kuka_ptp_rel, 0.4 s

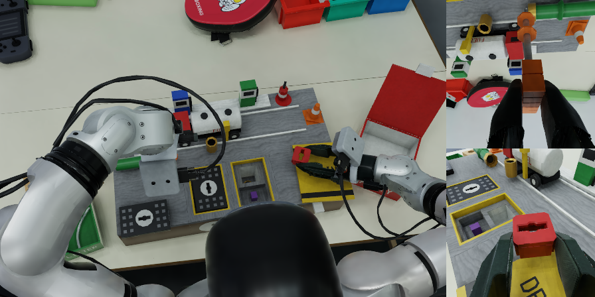R joints -54 -85 100 1 80 -36 38, 284 -151 124, 47 83 -32, 87 -50 -3, 32. L joints -151 62 -131 -6 0 -42 -49, 294 99 264, 47 -5 -88, 6 100 -3, 13. Camera -55 55 849, 46 -7 -88, -14 -99 0

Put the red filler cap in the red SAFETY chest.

R: PTP_REL {A1 1.51, A2 -2.87, A3 0.37, A4 2.40, A5 5.36, A6 0.65, A7 0.88}
R: GRIP(21.5)
L: PTP_REL {A1 2.89, A2 7.71, A3 -0.36, A4 4.59, A5 8.98, A6 -8.39, A7 3.30}
L: GRIP(0.0)
